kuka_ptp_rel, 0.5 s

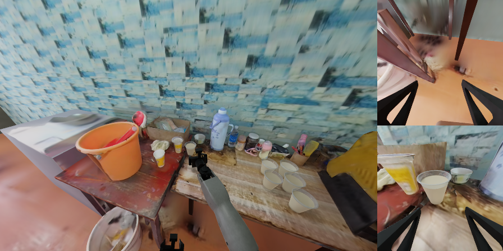R joints -15 0 22 85 -8 -22 -11, 745 4 67, 96 20 -22, 20 -98 0, 88. L joints -26 5 -14 -85 2 8 -18, 376 162 -301, 79 10 -61, 1 -99 -14, 90. Torso joints -391. Base. Camera 148 60 657, 88 0 -48, 0 -100 0

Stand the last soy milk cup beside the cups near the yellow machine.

R: PTP_REL {A1 -2.23, A2 -0.48, A3 2.91, A4 -2.56, A5 -2.70, A6 0.91, A7 -2.39}
R: GRIP(89.7)
